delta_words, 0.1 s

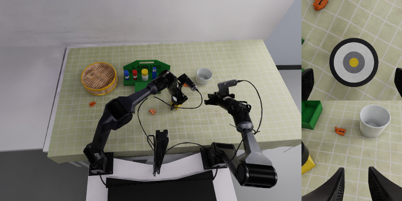R 317 805 477, -15 69 70, 97 -3 24, 28. L 144 848 507, 31 93 20, 53 1 -85, 97. Camera 991, 0 88 48, 100 0 0

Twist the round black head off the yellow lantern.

R right 1 up 2 away 2 tipaway 1 cw 2 tipleft 2 open 1 L left 2 down 4 near 1 tipnear 1 tipleft 1 open 1
